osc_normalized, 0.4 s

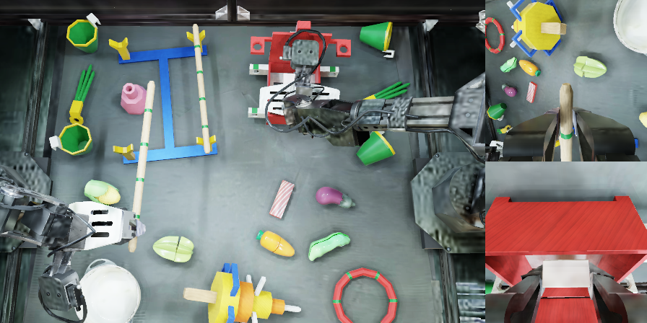R 234 -129 43, 59 -1 -81, 3 100 1, 38. L -76 147 206, -3 -48 -88, 5 88 -48, 9. Camera -151 -21 908, 26 0 -97, 0 -100 0

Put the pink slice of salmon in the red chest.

[-0.003, 0.004, -0.002, -0.004, -0.002, 0.001, 1.00, 0.000, 0.000, 0.000, 0.000, 0.000, 0.000, 1.00]
